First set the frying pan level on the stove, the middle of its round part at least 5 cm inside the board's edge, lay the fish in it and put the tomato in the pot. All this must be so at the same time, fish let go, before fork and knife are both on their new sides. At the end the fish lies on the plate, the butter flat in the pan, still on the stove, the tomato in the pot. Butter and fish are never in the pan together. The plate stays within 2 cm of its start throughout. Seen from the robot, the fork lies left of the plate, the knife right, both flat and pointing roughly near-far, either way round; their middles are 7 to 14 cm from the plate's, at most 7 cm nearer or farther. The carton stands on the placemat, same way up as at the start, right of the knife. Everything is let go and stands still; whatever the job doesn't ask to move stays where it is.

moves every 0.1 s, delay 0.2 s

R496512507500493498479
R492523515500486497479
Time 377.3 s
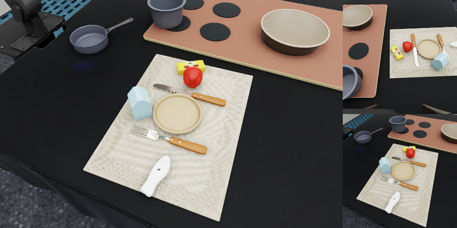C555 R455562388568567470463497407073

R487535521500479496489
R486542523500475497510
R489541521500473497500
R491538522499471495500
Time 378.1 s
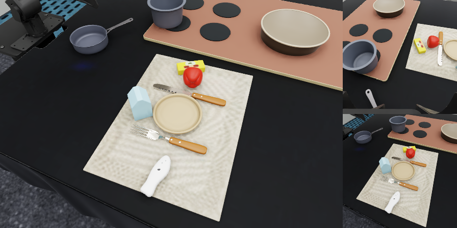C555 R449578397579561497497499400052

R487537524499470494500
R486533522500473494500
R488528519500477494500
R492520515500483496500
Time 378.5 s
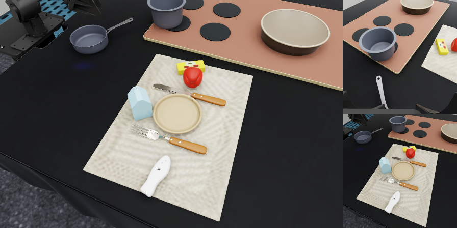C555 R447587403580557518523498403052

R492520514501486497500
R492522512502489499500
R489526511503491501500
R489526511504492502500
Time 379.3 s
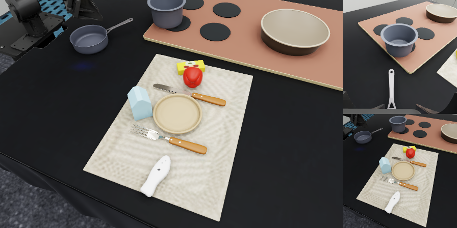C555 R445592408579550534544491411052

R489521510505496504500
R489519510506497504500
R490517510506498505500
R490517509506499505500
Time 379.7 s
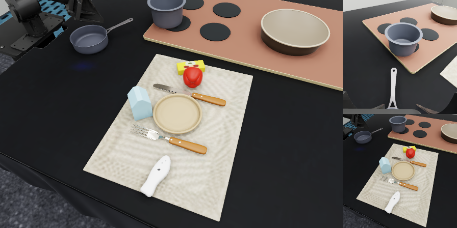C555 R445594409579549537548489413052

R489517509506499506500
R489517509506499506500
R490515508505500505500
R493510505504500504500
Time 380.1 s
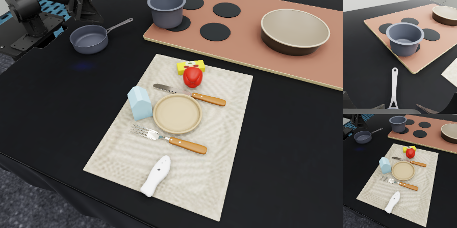C555 R444595409578549539549490414052

R496504503
hold
hold
R501498499
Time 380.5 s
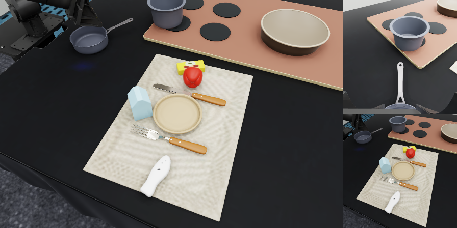C555 R442599411576551541550496413052

R502498499
R502498499
R502498499
R502498499
R501498499
R502498499
R502498499
R501498499
R501498499
R501498499
R501498499
R501498499
R501498499
R513504505
R523509509
R524511509
R519520505500504501500
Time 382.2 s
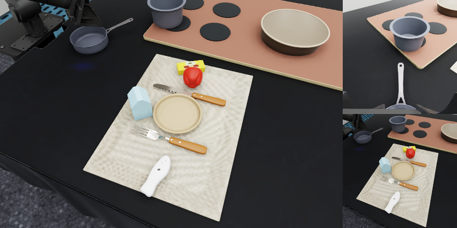C555 R443599412576550542551496414052

R513525501500506502500
R510527501500505502500
R509524501499504502500
R507520500499504501500
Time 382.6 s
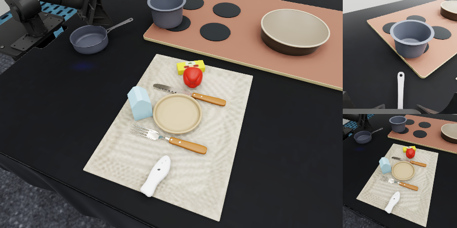C555 R450602415576549543552495414052

R505517500499503501500
R503518500499503501500
R502519501499503502500
R500520502499502503500
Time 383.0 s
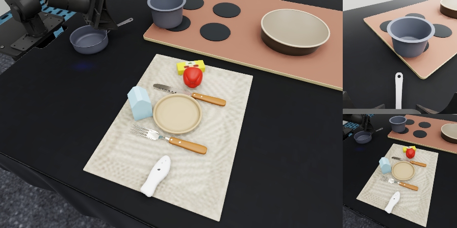C555 R452605416577549542550495414052

R500520502500502503500
R499517501500502503500
R497514502500502503500
R496512502500502502500
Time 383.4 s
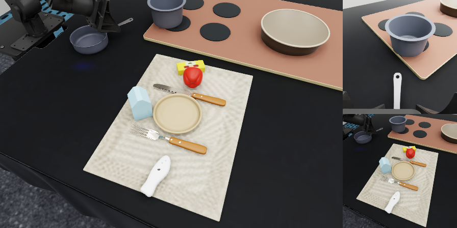C555 R454608416577549541550494414052

R495512502500502502500
R494512502500502503500
R494512502500502503500
R495509502500501503500
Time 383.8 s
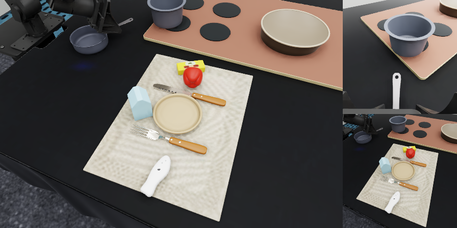C555 R454608416577549541550494413052

R497506501
R499503500
R500502500
hold
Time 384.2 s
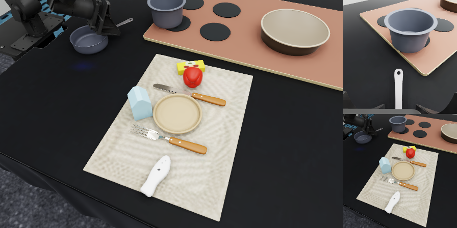C555 R453610416576551540549495413052

hold
hold
hold
R500500500500500500460
R500500500500500500460
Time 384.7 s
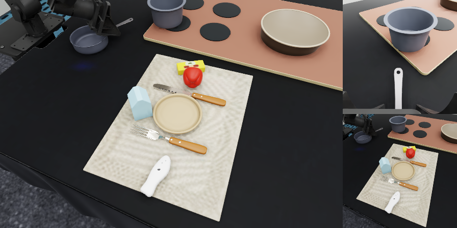C555 R453611416576551540549495413052

R500500500500500500461
R500500500500500500483
R500500500500500500487
R500500500500500500487
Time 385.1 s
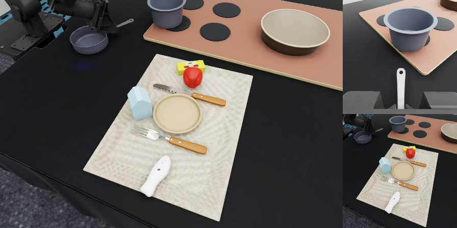C555 R453611416576551540549496413014

R500500500500500500487
R500482500
R500465500
R504444500
R512427498499501498490
R526432498499502498490
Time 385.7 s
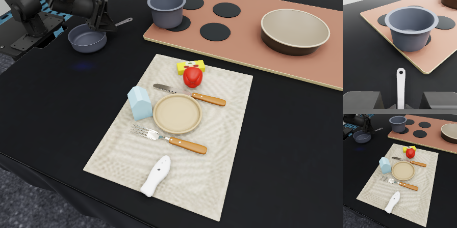C555 R452608417575552540549497413014

R534447500501504501490
R538470501503504504490
R540484498503505505490
R540489495502506504490
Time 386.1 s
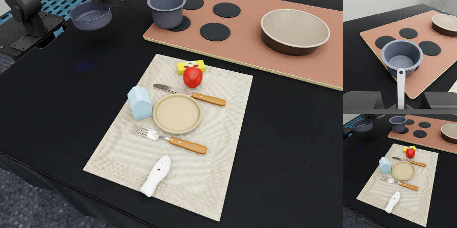C555 R463587416578548539549491413014

R543485494501506501490
R548479494500506498490
R551476494499506496490
R553475494499505494490
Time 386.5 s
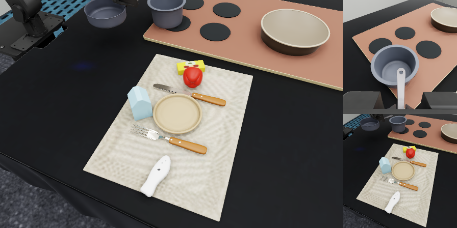C555 R474589416575554538546498411014

R553475494499505494490
R552475493499505494490
R552475494499505495490
R553475495499505495490
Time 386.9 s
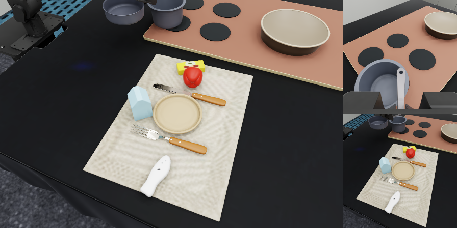C555 R489587416576554535543498410014

R551476496499505496490
R549478497499505497490
R547481498500505498490
R544484498500505499490
